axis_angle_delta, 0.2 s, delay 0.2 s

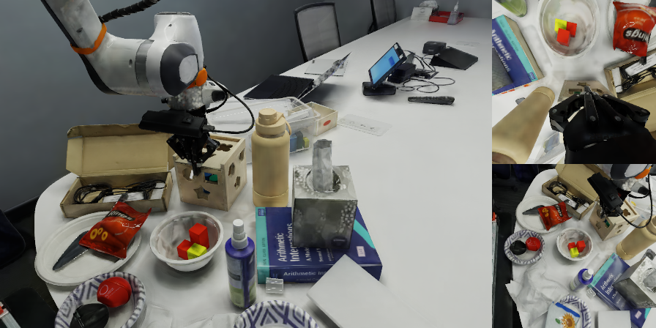R 510 181 125, 0 0 -100, -32 95 0, 0. Camera 69 -349 558, 65 55 -53, 63 -78 -4

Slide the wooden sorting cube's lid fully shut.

position: -0.2 0.2 0.2; rotation: -0.81 -0.57 -0.15 0.2
